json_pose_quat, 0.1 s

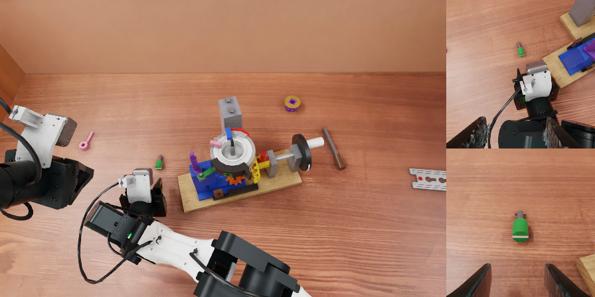R 347 253 44, 90 3 -44, 4 -100 0, 39. L 257 296 310, 55 -14 -82, -24 -97 0, 42. Camera 54 8 754, 49 8 -87, 5 -100 -6
{"right": {"position": [0.347, 0.253, 0.044], "rotation": [0.008, -0.848, -0.017, -0.529], "gripper": 0.039}, "left": {"position": [0.257, 0.296, 0.310], "rotation": [0.037, 0.947, -0.114, 0.297], "gripper": 0.042}}

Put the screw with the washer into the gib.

{"right": {"position": [0.357, 0.254, 0.039], "rotation": [0.009, -0.848, -0.016, -0.529]}, "left": {"position": [0.257, 0.297, 0.309], "gripper": 0.043}}
